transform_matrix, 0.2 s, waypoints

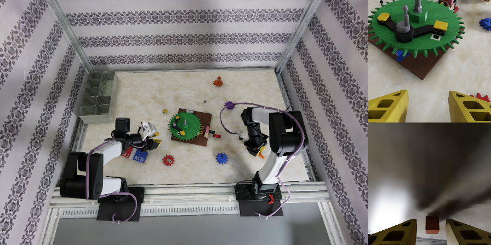R 187 -343 16, -37 -32 -87, 64 -77 0, 25. L 243 144 84, 29 -84 -46, -93 -36 9, 36. Camera -177 22 957, 50 0 -87, -2 -100 -1
right matrix: 0.671 0.641 -0.373 0.187 0.557 -0.768 -0.316 -0.343 -0.488 0.005 -0.873 0.016; gripper: 0.025
left matrix: 0.245 -0.927 0.285 0.243 -0.404 -0.365 -0.839 0.144 0.882 0.090 -0.463 0.084; gripper: 0.036

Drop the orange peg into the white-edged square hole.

right matrix: 0.665 0.646 -0.374 0.185 0.557 -0.763 -0.328 -0.346 -0.497 0.010 -0.868 0.014; gripper: 0.024
left matrix: 0.244 -0.927 0.285 0.243 -0.404 -0.364 -0.839 0.144 0.882 0.090 -0.463 0.084; gripper: 0.035
